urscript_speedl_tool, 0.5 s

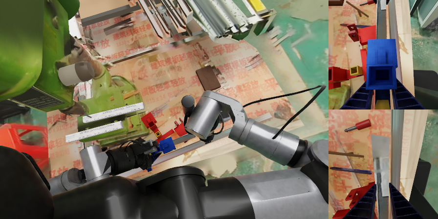R 73 745 123, 10 99 3, 37 -1 -93, 27. L -110 759 52, 64 73 25, 37 0 -93, 33. Camera 843, -11 95 29, 99 11 0

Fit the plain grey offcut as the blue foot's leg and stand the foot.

speedl(in_tool([0.001, 0.001, 0.001, 0.00, 0.00, 0.00]), a=5) # right
rq_move(255) # right
speedl(in_tool([0.014, 0.000, 0.011, 0.00, 0.00, 0.00]), a=5) # left
rq_move(255) # left
